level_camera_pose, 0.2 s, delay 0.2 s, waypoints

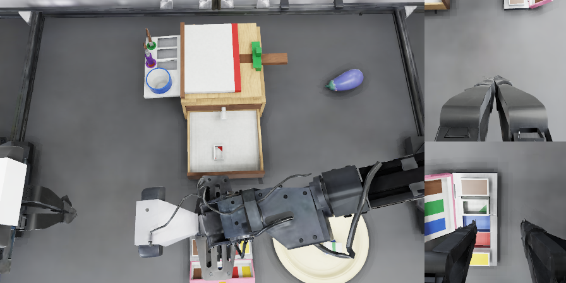R -13 610 33, -18 98 -1, -3 1 100, 39. L -204 472 48, 57 82 0, 1 0 -100, 0. Camera 679, -1 95 30, 100 1 0
R497653258482598499497501600039 L449618262557582500501500400000

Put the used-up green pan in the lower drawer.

R496655252479598499498500600038 L449618262558582500501500400000
